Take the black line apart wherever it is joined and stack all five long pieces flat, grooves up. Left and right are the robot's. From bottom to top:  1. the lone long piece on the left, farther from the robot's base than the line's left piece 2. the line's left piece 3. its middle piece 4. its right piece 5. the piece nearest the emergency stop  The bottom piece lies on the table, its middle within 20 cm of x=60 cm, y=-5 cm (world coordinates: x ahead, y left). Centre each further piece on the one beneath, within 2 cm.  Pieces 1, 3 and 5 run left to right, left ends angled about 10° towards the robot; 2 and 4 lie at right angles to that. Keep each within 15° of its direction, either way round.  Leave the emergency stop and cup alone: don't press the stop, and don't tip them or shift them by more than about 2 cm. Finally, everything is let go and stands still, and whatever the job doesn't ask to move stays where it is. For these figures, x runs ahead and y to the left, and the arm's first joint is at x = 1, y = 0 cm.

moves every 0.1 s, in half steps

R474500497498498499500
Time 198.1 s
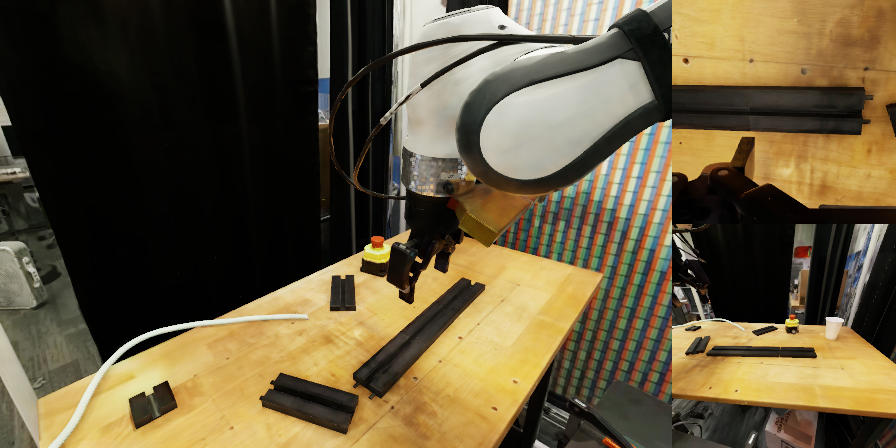C520 R532569356501598519427513433083e624469276

R450500495498494499500
R397500491494486500500
R352500488492480500500
R323516488488474499500
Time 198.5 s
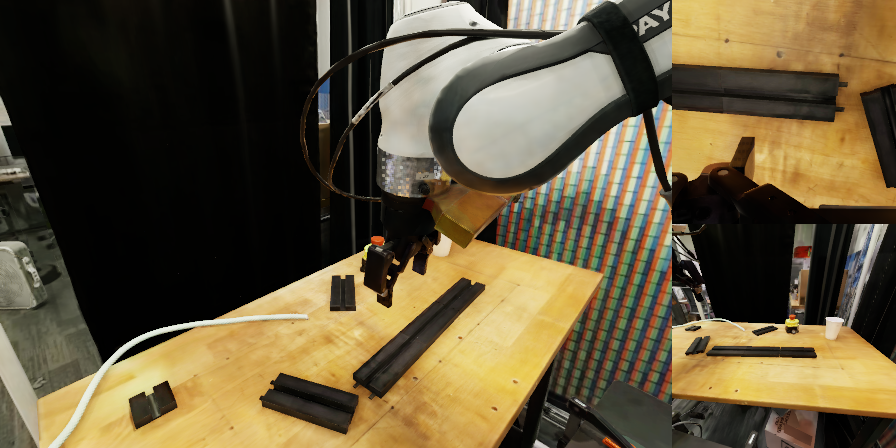C520 R521569353499598518432512428083e618467282

R308534490484470498500
R327582497481466495500
R348622503481464495500
R386658509481462495500
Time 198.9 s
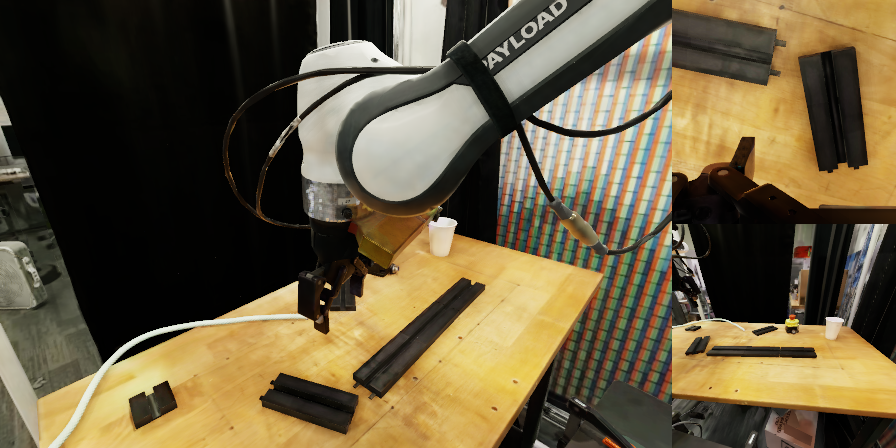C520 R499579350498599510444507417083e601467299

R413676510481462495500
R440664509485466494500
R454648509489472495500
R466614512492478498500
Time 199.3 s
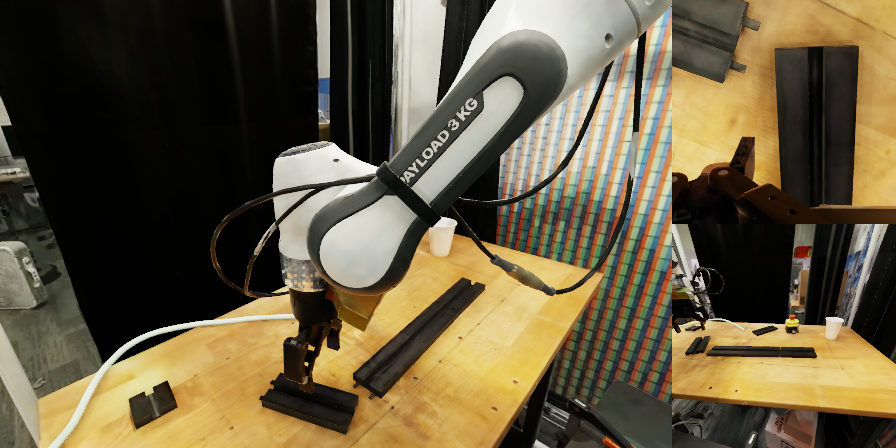C520 R492604349500600501458501409083e586473316

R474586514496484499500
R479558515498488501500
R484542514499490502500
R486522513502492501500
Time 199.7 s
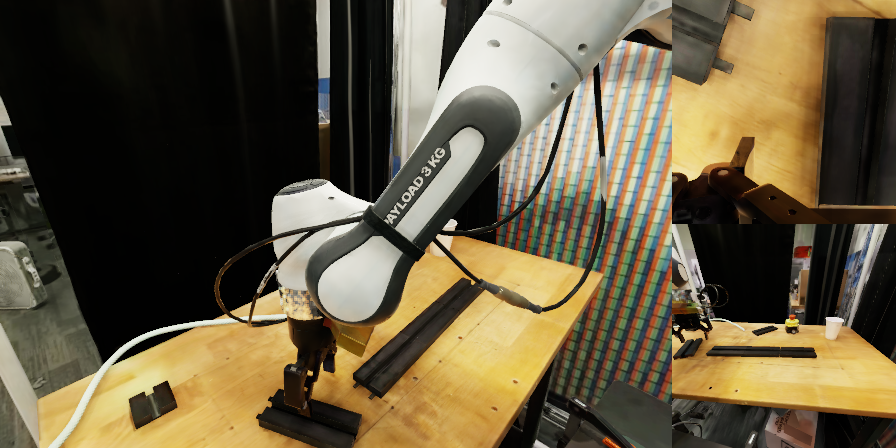C520 R490614349501600499462499408083e580477322

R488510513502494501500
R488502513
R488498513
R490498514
